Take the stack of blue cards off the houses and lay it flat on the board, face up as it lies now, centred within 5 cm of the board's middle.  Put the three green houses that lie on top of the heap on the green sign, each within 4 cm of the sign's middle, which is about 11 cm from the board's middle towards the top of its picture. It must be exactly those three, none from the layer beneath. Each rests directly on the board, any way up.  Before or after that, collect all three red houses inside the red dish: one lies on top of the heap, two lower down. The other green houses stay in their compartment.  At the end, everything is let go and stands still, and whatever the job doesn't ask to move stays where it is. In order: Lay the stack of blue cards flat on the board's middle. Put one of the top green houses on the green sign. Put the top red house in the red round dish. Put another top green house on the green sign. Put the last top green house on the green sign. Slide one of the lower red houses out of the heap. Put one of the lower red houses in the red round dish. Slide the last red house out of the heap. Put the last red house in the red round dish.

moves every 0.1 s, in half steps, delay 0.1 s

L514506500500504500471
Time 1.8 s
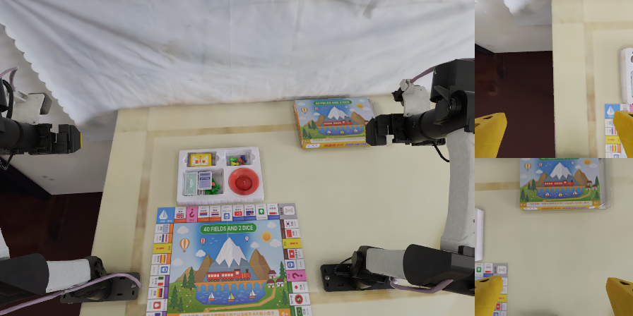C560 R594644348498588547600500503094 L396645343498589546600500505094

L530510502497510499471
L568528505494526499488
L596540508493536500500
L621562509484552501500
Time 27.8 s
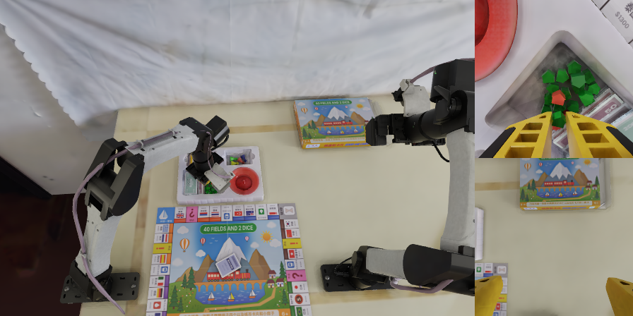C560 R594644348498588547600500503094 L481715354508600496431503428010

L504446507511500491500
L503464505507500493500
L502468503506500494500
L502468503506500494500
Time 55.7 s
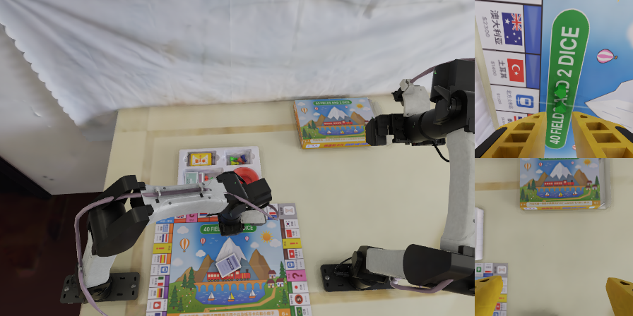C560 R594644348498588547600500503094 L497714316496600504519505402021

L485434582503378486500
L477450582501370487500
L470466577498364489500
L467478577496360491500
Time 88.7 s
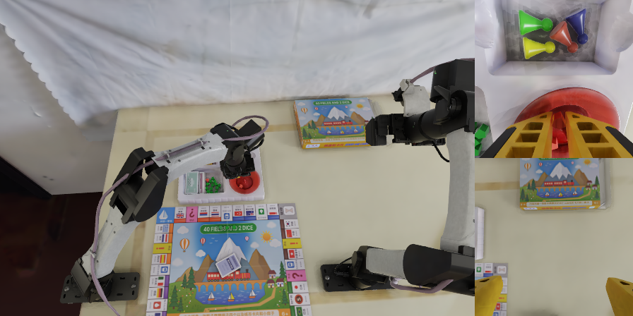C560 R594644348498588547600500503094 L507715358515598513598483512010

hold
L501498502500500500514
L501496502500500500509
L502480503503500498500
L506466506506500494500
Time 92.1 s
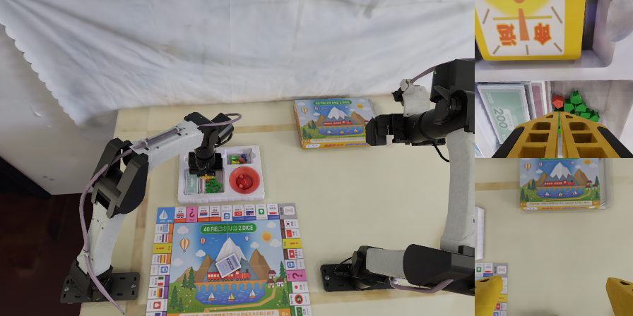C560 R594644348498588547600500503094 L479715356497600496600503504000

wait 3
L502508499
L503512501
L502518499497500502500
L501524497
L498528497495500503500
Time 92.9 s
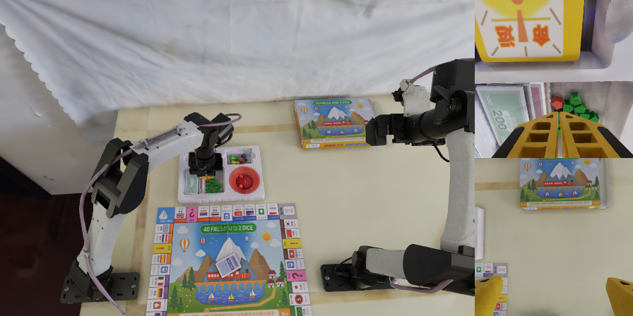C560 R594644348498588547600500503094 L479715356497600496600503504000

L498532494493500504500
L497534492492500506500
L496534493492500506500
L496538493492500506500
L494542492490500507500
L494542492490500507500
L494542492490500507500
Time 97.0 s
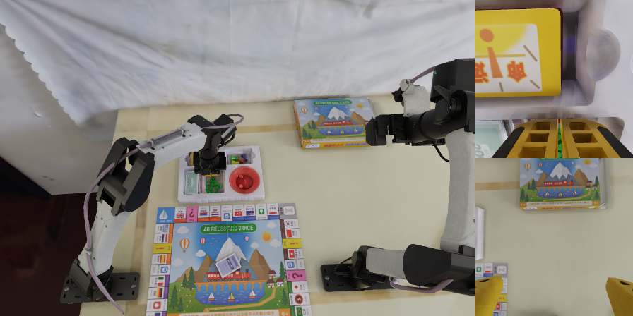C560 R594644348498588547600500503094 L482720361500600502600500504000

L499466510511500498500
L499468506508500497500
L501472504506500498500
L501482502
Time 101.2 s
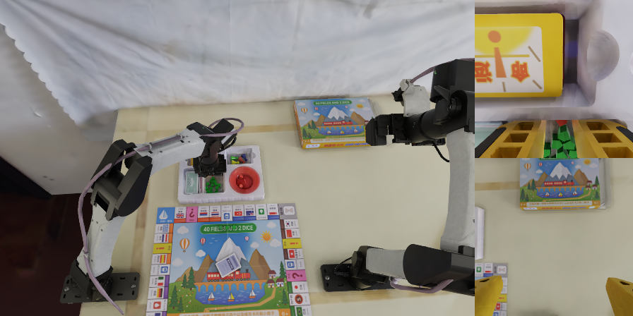C560 R594644348498588547600500503094 L482720362499599513600500505022

hold
L501500502500500500495
L501500502500500500495
L501498502500500500492
L502498503500500500492
L504496502502500499493
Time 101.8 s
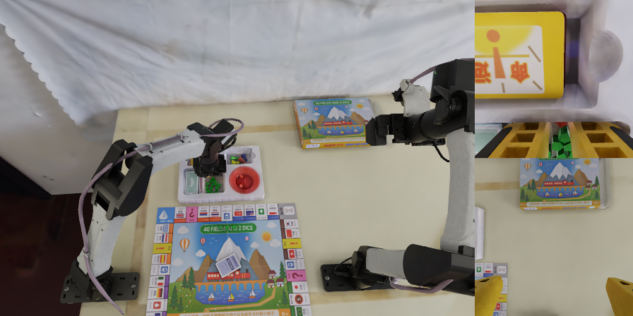C560 R594644348498588547600500503094 L482721362499599512600500505013

L502496503502500499495
L502496503502500499495
L502496503502500499495
L504496502502500499495
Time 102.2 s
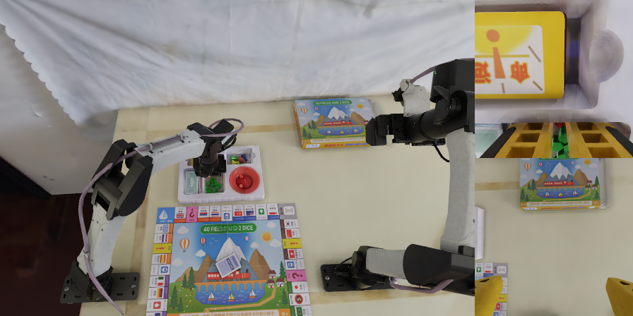C560 R594644348498588547600500503094 L482721362499599512600500505010

L505484504503500498506
L506474506504500495500
L509452511509502492500
L514428514514502488500
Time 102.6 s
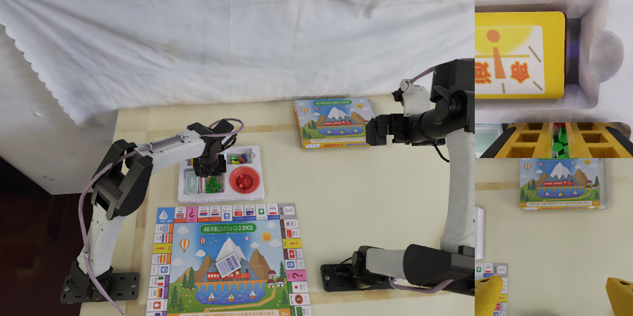C560 R594644348498588547600500503094 L482721362499599513600500505010

L515408516518500483500
L518390520521500481500
L514404514518500483500
L509430511514500488500
L506456506509500492500
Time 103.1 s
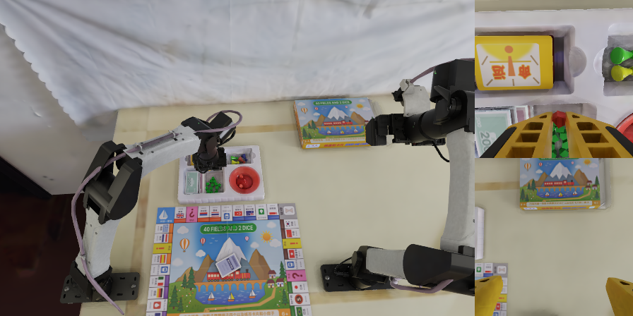C560 R594644348498588547600500503094 L483712364504598519600495505010

L505464504506500494500
L505464504506500494500
L505464504506500494500
L505464504506500494500
L504470502506500494500
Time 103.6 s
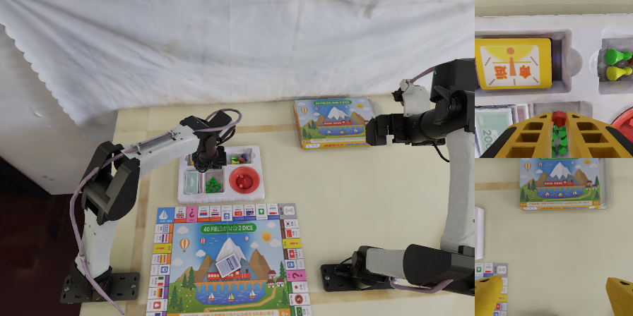C560 R594644348498588547600500503094 L484710364506598520600493505010

L503482501
hold
L499508498
L499508498
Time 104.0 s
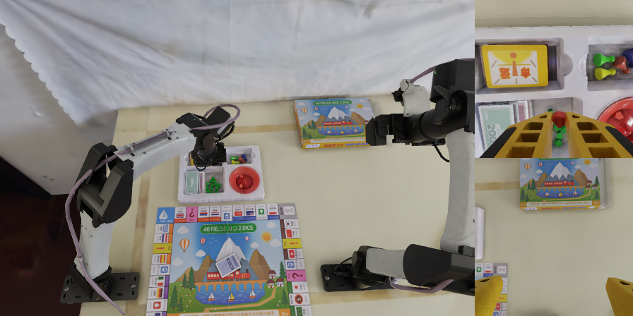C560 R594644348498588547600500503094 L484706365508597523599491504010

L499508498
L501508497
L501508497
L501508497
L501508497
L501508497
L499506498
L513510491498514504500
L528512484499526506500
L550516474499558510500
L567520468498586516500
L581524456500612519500
L583524455502626521500
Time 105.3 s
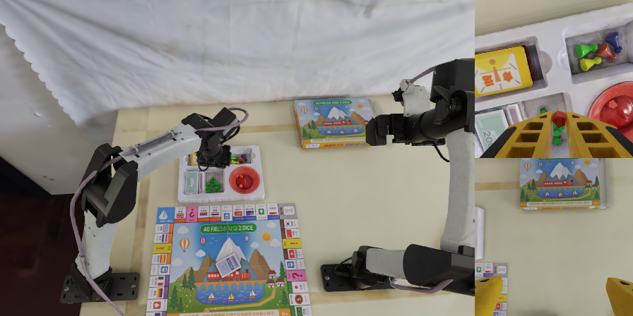C560 R594644348498588547600500503094 L490706363510597521598494480010

L573536454503620519500
L563548458502610518500
L541554468502584513500
L527548480501560509500
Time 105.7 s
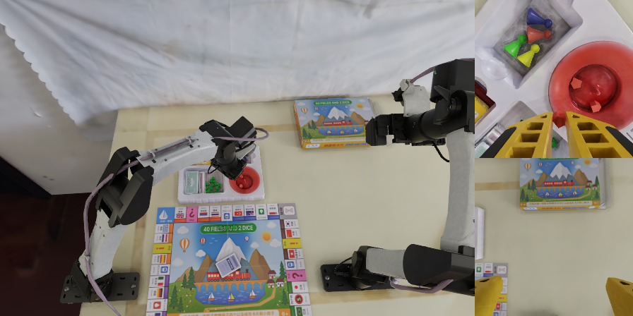C560 R594644348498588547600500503094 L500710356512598515573501432010

L519534490502540503500
L515528490501528502500
L511530488498520504500
L503532483496514505500
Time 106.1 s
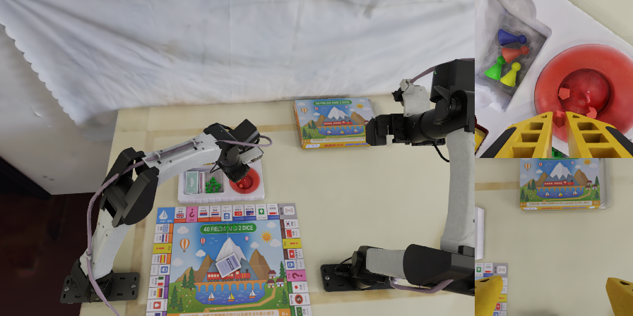C560 R594644348498588547600500503094 L503712357515598516560504420010

L503532483494512506500
L503530483494510506500
L502530484496508505500
L503528483496508505500
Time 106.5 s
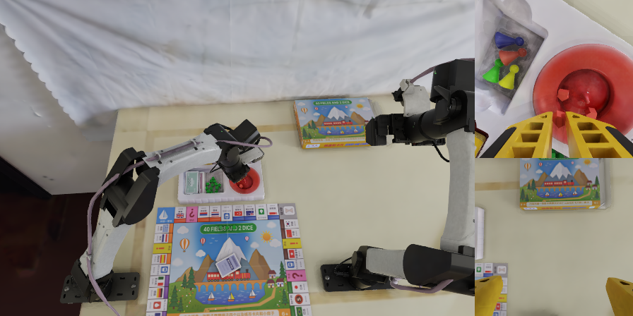C560 R594644348498588547600500503094 L503712357515598515558504418010

L502524484495506503500
L501518487497504502500
L500512493
hold
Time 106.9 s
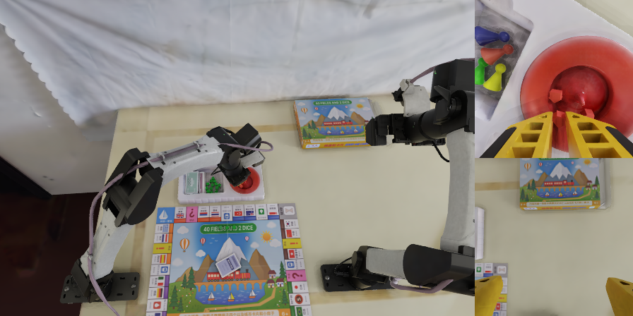C560 R594644348498588547600500503094 L504715355514598513555503417010

hold
hold
hold
L500498500500500500514
L500498500500500500508
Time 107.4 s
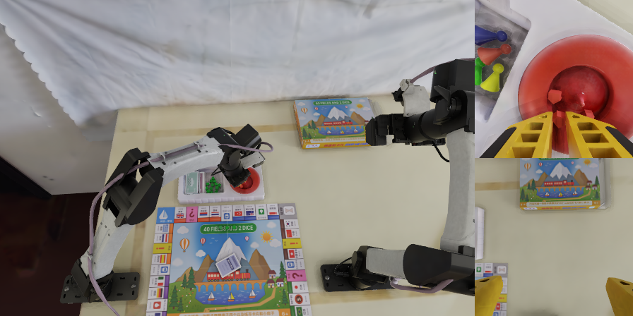C560 R594644348498588547600500503094 L504716355514598513555503417012

L502482503503500498500
L502466506504500495500
L504450507507500493500
L507436510509500489500
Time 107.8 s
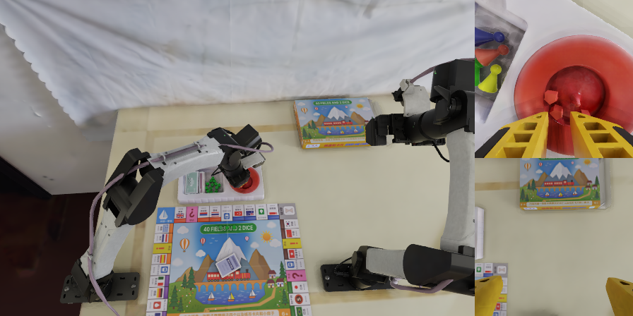C560 R594644348498588547600500503094 L504716354514598513555503417018

L512396504513500487521
L517358496517500482521
L518328473517502479510
L521312455520502475500
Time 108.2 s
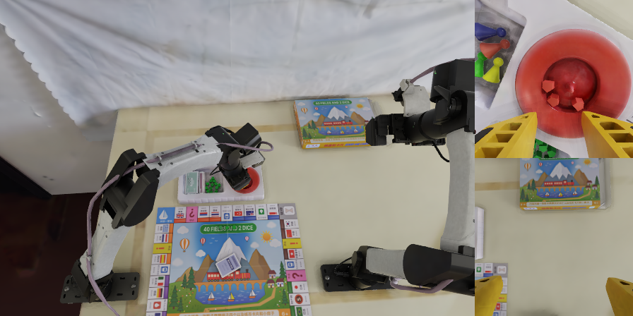C560 R594644348498588547600500503094 L503710352515598513554503416038

L508344454514498481500
L495386460509494489500
L482436476503490498500
L477464487499490503500
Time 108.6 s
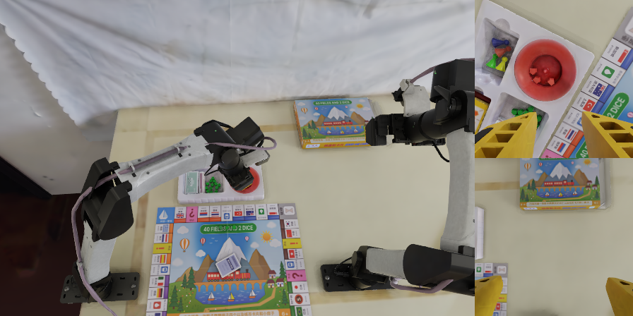C560 R594644348498588547600500503094 L505693344521597516551503414038

L481466496503490501500
L487464502505492497500
L491462504507494496500
L491462504507494496500
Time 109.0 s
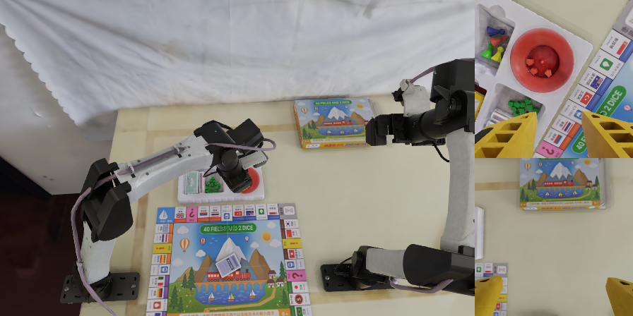C560 R594644348498588547600500503094 L503693342518597514553502415038

L491462504507494496500
L491462504507494496500
L492466503505494497500
L495476503505496497500
L498488504
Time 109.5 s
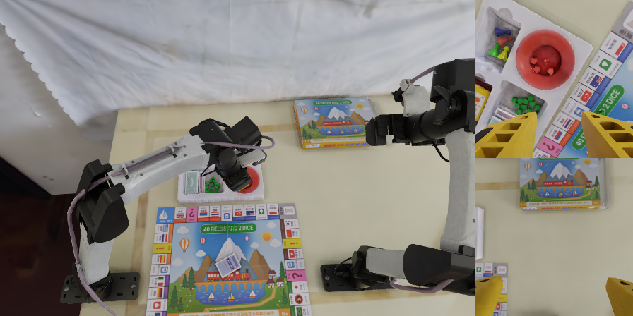C560 R594644348498588547600500503094 L502689342519597516554503416038

L501496504
hold
hold
hold
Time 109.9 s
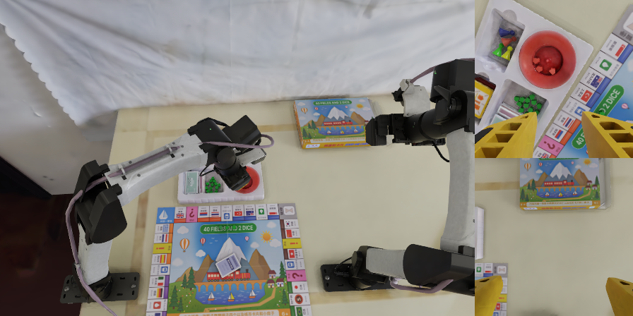C560 R594644348498588547600500503094 L502688342519597517555504417038

hold
hold
hold
hold
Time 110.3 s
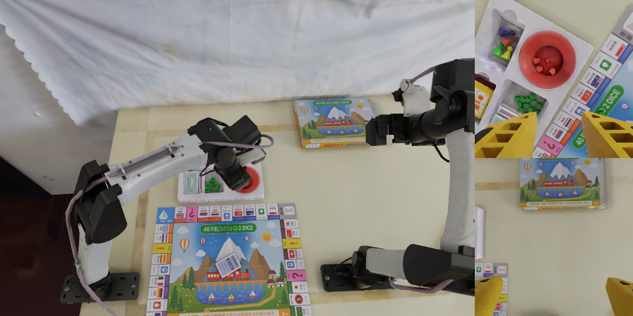C560 R594644348498588547600500503094 L502688342519597517555504417038

hold
hold
hold
hold
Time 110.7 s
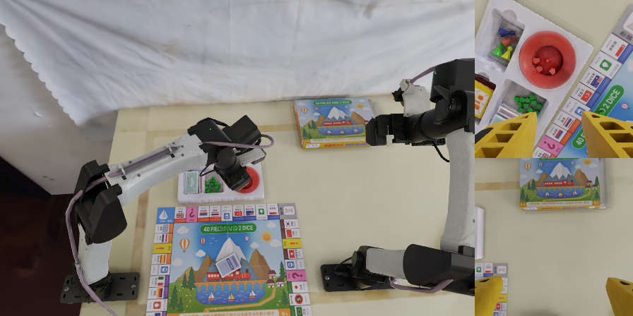C560 R594644348498588547600500503094 L502688342519597517555504417038

hold
hold
hold
hold
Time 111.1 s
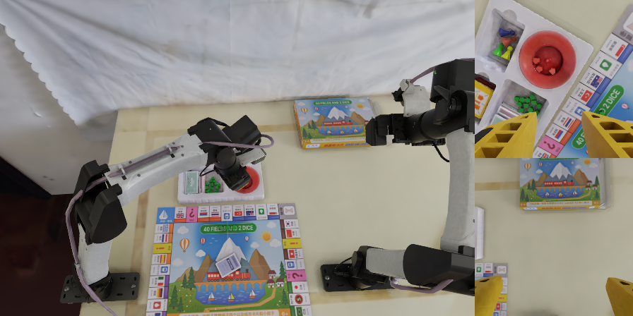C560 R594644348498588547600500503094 L502688342519597517555504417038

done
